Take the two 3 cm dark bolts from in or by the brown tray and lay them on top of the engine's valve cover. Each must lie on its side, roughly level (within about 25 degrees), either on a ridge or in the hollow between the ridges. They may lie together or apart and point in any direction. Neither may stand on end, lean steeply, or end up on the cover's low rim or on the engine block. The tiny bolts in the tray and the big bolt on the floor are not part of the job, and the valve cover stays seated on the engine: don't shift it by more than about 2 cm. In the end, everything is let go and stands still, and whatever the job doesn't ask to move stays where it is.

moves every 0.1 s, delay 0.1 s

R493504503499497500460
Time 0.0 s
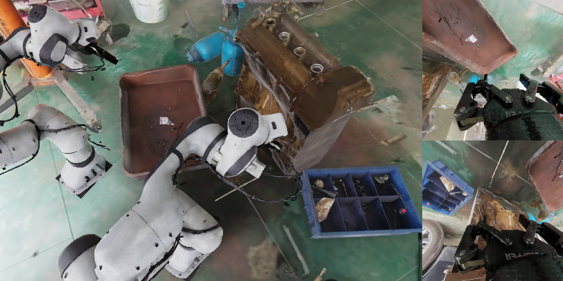C559 R545704372529587540418501558088e444663259 L393708473528588539417502555088e317665343

R486508506499494501460
R476514510499490502460
R472516511498487502460
R471518512498485502460
R473518512498485502468
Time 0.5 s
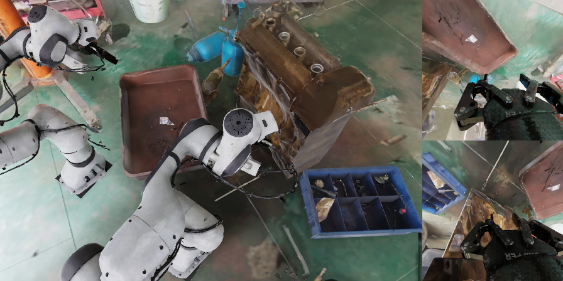C559 R534711377520589541409502541047e449665255 L393708473528588539417502555088e317665343

R474520512498484501478
R474520511497484501487
R474520512497483501500
R475520512497482502500
R475521512497482502500
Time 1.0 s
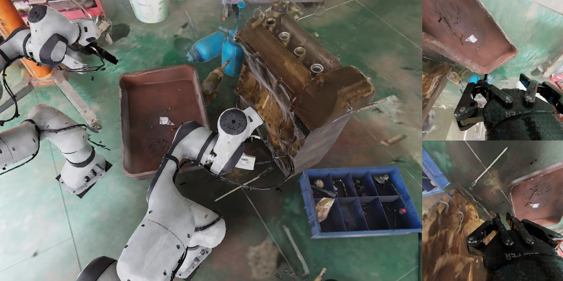C559 R521721382507591540401502514024e458664251 L393708473528588539417502555088e317665343

R476521512497482501500
R477521512497482500500
R478521511496481500500
R478521511496481500500
R478520511497482500500
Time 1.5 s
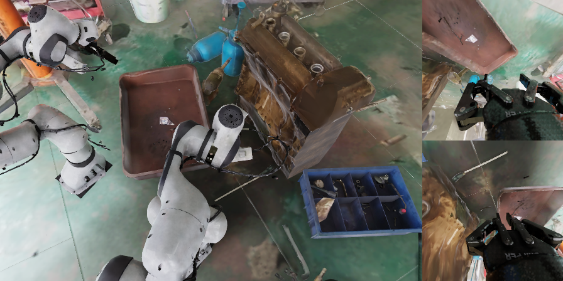C559 R507733388493594532403501475024e472657254 L393708473528588539417502555088e317665343

R478520511497482500500
R479521510497482499500
R479521511497482499500
R479521511497482499500
R479521511497482499500
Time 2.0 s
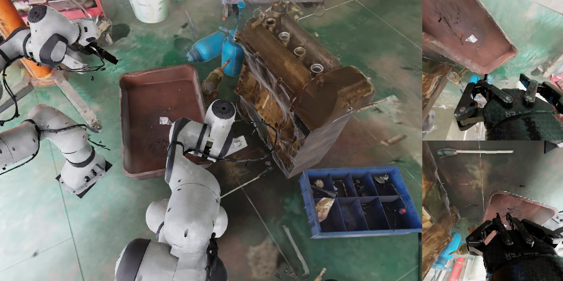C559 R497743392486596524415501447024e483649263 L393708473528588539417502555088e317665343

R480522511497482498500
R479522511497482498500
R479523511497482498500
R479523511498482498500
R479524511498482498500
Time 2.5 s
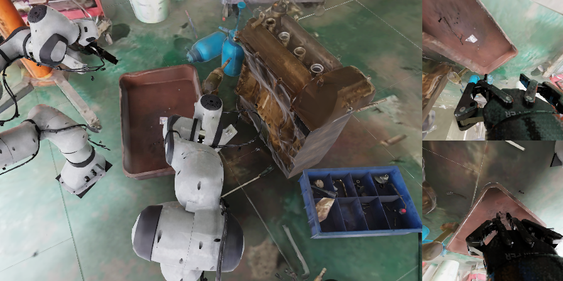C559 R486755397484598513438501421024e490641280 L393708473528588539417502555088e317665343

R478524511498482497500
R478524512498483497500
R478525512498484497500
R479525511499484498500
R479524511499485498500
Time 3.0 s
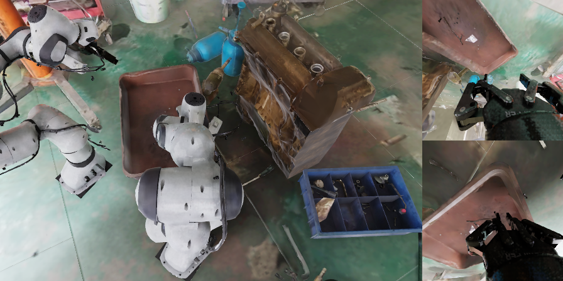C559 R474767402487599505467500405024e489637301 L393708473528588539417502555088e317665343

R479524511499486498500
R478525511499487497500
R478526511500488498500
R480524510500492499500
R484519509
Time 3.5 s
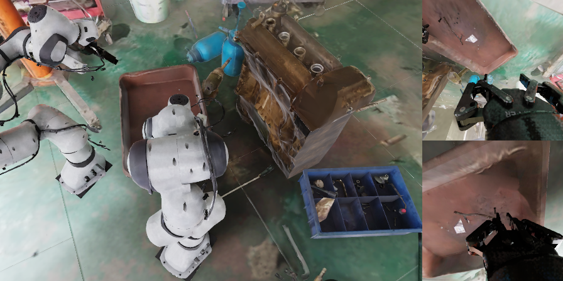C559 R463780407491600501491500400024e482637320 L393708473528588539417502555088e317665343

R487514507
R492508504
R494507503
R494507503
R492509503
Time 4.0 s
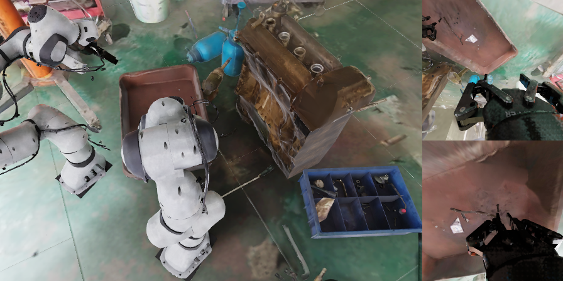C559 R458786409491600501492500400024e477639328 L393708473528588539417502555088e317665343

R493508503
R495506503
R496505503
R495506503
R495506503
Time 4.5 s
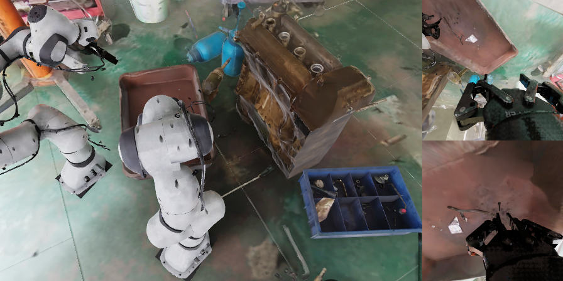C559 R455789410491600500492500400024e474640332 L393708473528588539417502555088e317665343

R496504502
R499502501
hold
hold
R505508500500498500500
R509514500500497500500
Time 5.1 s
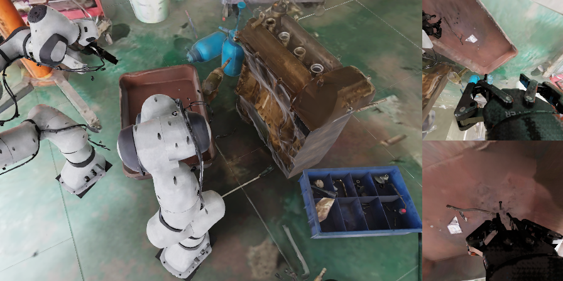C559 R454791411491600500493500400024e473641334 L393708473528588539417502555088e317665343

R511516500500497500500
R505510501
R502506501
R502507501
R503509500
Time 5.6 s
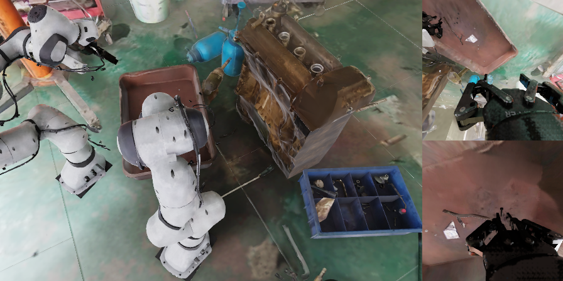C559 R458796411491600500496500400024e472643338 L393708473528588539417502555088e317665343

R500506501
R500504501
R501505501
R502507500
R500507500
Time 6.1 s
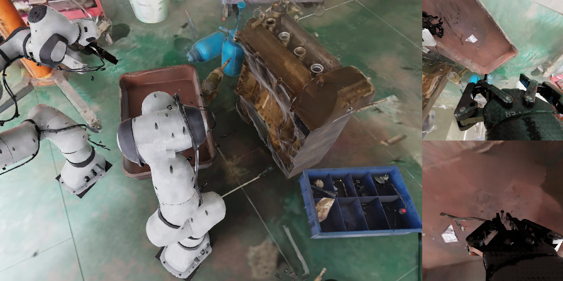C559 R459799411491600500496500400024e471644341 L393708473528588539417502555088e317665343

R499504501
hold
hold
hold
hold
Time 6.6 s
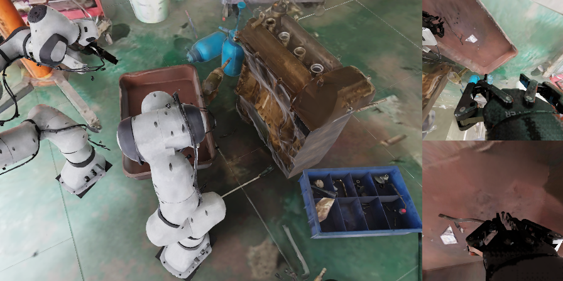C559 R459800411491600500496500400024e470645342 L393708473528588539417502555088e317665343

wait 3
R500500500500500500476
R500501500500500500476
R500501500500500500478
R500501499500500500488
R500501499500500499493
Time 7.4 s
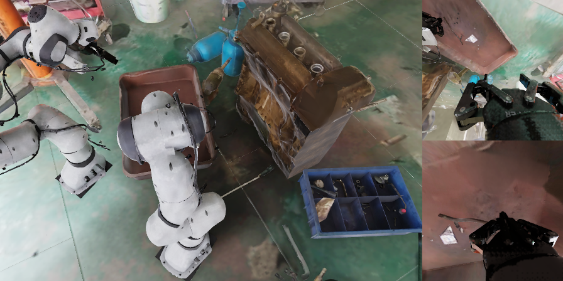C559 R458800411491600500496500400007e471644342 L393708473528588539417502555088e317665343

R500501499500500499493
R502488499500500499493 L506504491499504501460
R503475499 L512508482498507501460
R505462497 L518510475497509501460
R507460495 L517509475498510502469
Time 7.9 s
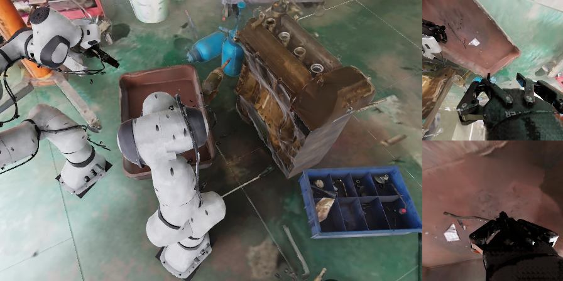C559 R459795411492600501497500400007e473643337 L396710469529589536421502561069e315666344

R508466494 L516509477498510502480
R509468495500502500493 L515508478497510502490
R510466495500504500493 L514509477497511502500
R511466494500504500493 L514508478498511502500
R511466493499506500493 L514508479498510502500
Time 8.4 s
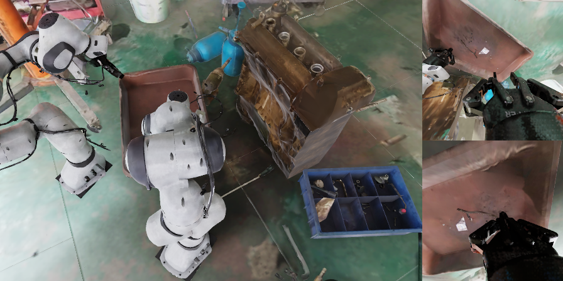C559 R464775410491600501492501400007e483637318 L405715456531592525436501576044e308668348

R512467493499509501493 L513508480498510503500
R513468494500509501493 L513507481498510503500
R513467494500509500493 L514507482498511503500
R513468493500510500493 L514507482497511503500
R513468493500510500493 L513507482498510503500
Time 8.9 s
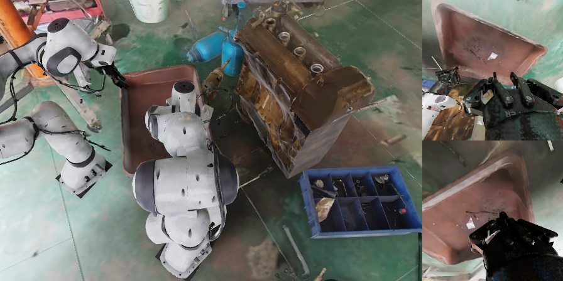C559 R470759407490599503475500403007e488637302 L412719446530594516452501588044e304667353

R514468492500511501493 L512506483498510503500
R515468492500512500493 L512506482498511503500
R515469493500511500493 L512507483498510503500
R516469492500511500493 L512506484499510503500
R516469492500512501493 L511506483499511504500
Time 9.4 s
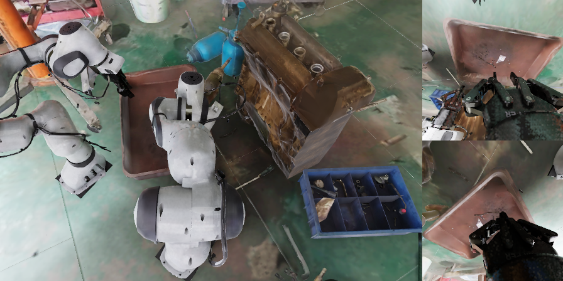C559 R477744405489599505457500410007e490639288 L417722438528596508467501595044e303664360

R516470493500512500493 L511506484499510503500
R516470492500512500493 L513506484499510503500
R517470492500513500493 L513507483499511503500
R517472492500512500493 L512507484499510504500
R517472492500512500493 L512506485499510504500
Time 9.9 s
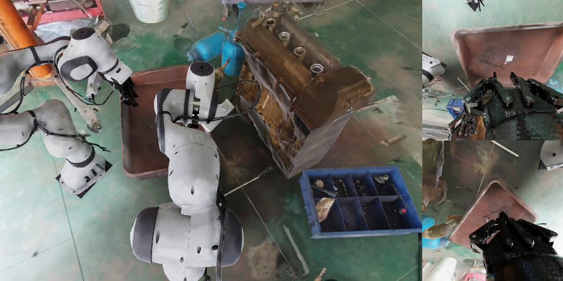C559 R485729402489599509437500422007e489642278 L423726429523597502487501599044e303659368

R517472493500513500493 L512506484500511504500
R516473493500511500493 L511506485500510503500
R516473491500512500493 L511507484500510503500
R518473492500514500493 L512508484500511503500
R517475492501512500493 L512507485500510503500
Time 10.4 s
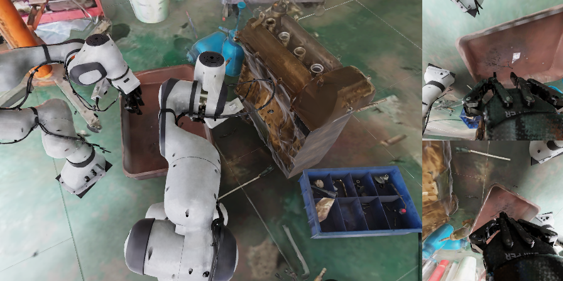C559 R494715400491599512421500439007e486644272 L428730421516599499507500600044e307654375

R517474492501512500493 L513506485500510503500
R518474492500514501493 L512507484500511504500
R517476493500511500493 L511507485500510503500
R516476493500511500493 L512508485501510503500
R518475493501514500493 L512508484501511503500
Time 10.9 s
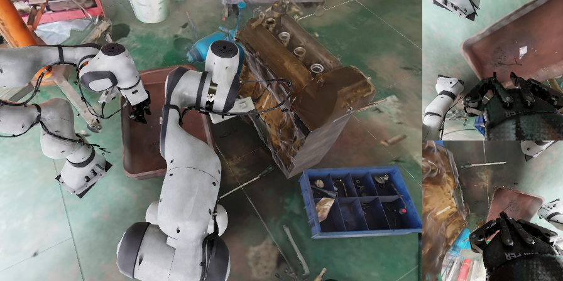C559 R503702397493599515409500458007e482645269 L434734413510599497526501597044e314648382

R518476491500512500493 L511508484501509503500
R518476491500512500493 L513508485501510503500
R519476493500514500493 L512508485501512503500
R519477494501511500493 L512508485501509503500
R518477493500511500493 L513509485502509503500
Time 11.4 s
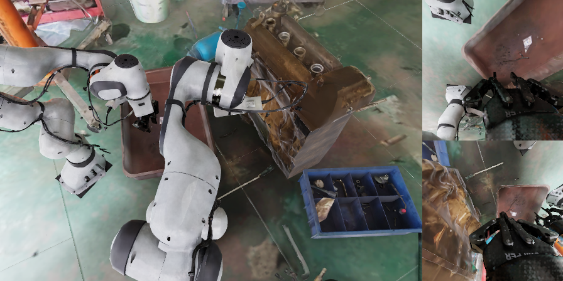C559 R513689395497598518402500481007e479645269 L440738405503600498544501590044e322643386

R520477494500514500493 L512510484502511503500
R520477494500512500493 L511509484502510503500
R519477493500512500493 L512510486502510503500
R521477493501514500493 L513510485502511503500
R521477493500512500493 L512511484502510502500
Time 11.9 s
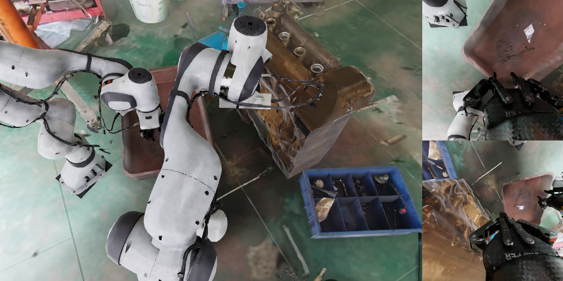C559 R524676392501598521400500507007e477644273 L446744396497600501563501578044e334639388

R521478494500511500493 L513511485502510502500
R523477495500513500493 L513512485503511502500
R523477494500512500493 L513512484503510502500
R522477492500512500493 L514514483503509502500
R525477494500513500493 L513513484503510502500
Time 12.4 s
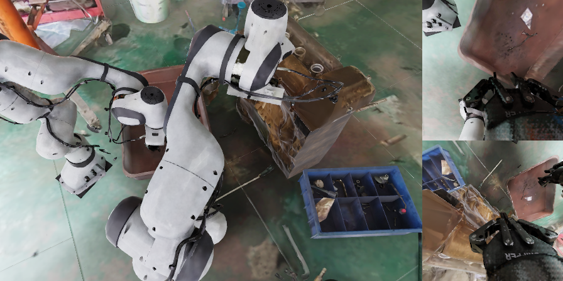C559 R534666390505598521403500526007e476642278 L451749388494600506575500566044e345637389

R525478494500512500493 L513514483503510502500
R525478494500512500493 L514516483503510502500
R526478494501513499493 L515518484503510502500
R526478494501512499493 L515518482503510502500
R527479495500512500493 L515520482502507501500
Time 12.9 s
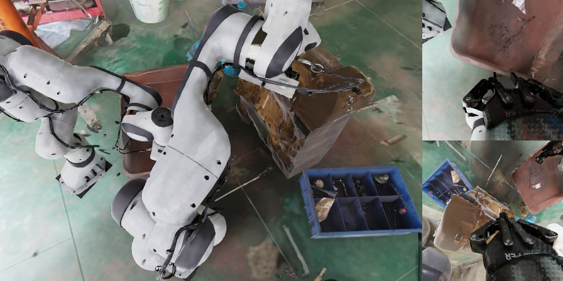C559 R547655389511597521412500547007e477639286 L458758379492599513586500551044e358636388

R529480496499512500493 L514521483501505500500
R529480496500511500493 L513521484501504500500
R529481496500511500493 L512523484
R529481496500511500493 L513523485
R529483497500510500493 L512524486
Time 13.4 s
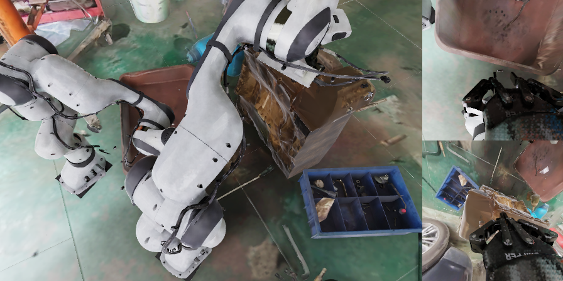C559 R562645388516597519423500564007e482637297 L464769371492599515590500544044e373638387

R531486499500510500493 L510525487
R530487500500510500493 L509526489
R529488501500508500493 L508525491
R517492500500505500493 L506516494
R513495499501503500493 L504512496
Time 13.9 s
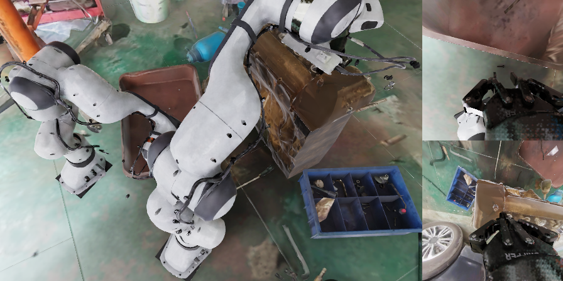C559 R578640390520597516435501576007e490636310 L468782365492599515590501544044e386642386

R512496499 L502511497
R516497500500502500493 L502515498
R513498501 L503513498
R508497500 L503508499
R506496498501501501493 L502506498
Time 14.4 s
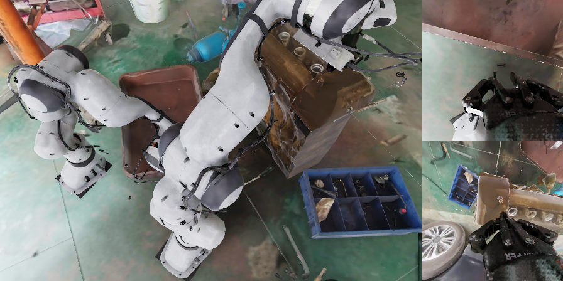C559 R585639392520597516437501577007e495638317 L469788364492599515590500544044e392645386

R507497497 L502507499
R507498498 L502508499
R506498499500502500493 L502507499
R505498498 L502506498
R502498498 L502503499
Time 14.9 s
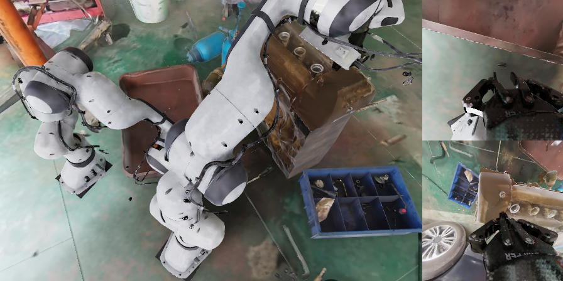C559 R588639392520597516438500578007e497638319 L470791363492599515590500544044e394646386

R500498497
R499498496
R499498496
R499498496
R499498498
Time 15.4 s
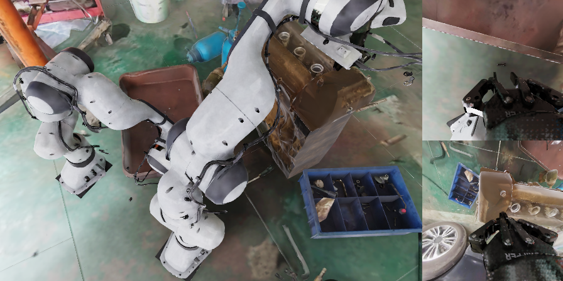C559 R589638392520597516438500579007e498638320 L470791363492599515590500544044e395646386

hold
hold
hold
R499510501 L497507508503500502500
R499517502 L494512514505500503500
R499519502 L494514515505500503500
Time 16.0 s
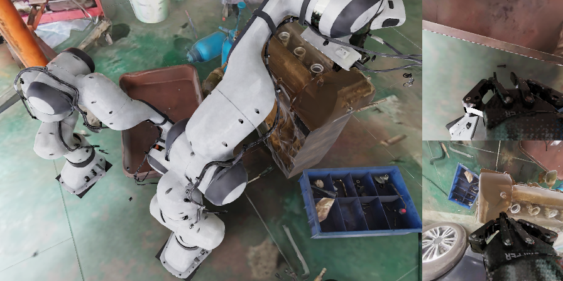C559 R588640392520597516438499579007e497638319 L469793365491598518590500544044e395647386

R499511501 L497508508503500501500
R499509500 L497505506
R500509500 L497506505
R500510500 L497508505
R500504500 L499505503
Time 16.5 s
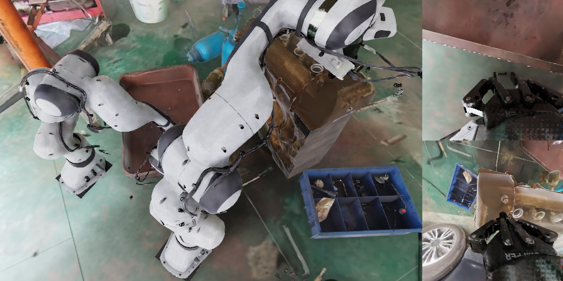C559 R588647392520597516438499579007e494637314 L467798369489597522590500544044e398649386

R500504500 L499503501
R500505500 L499503502
R500507501 L498504502
R500503500 L498505502
L499505501
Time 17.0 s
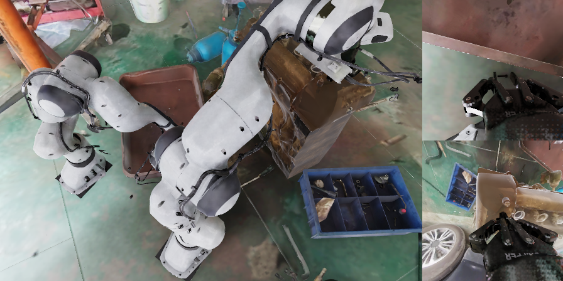C559 R588649392520597516438499579007e493637313 L467800370489597522590500544044e400650386

L500503501
L500502501
hold
hold
hold
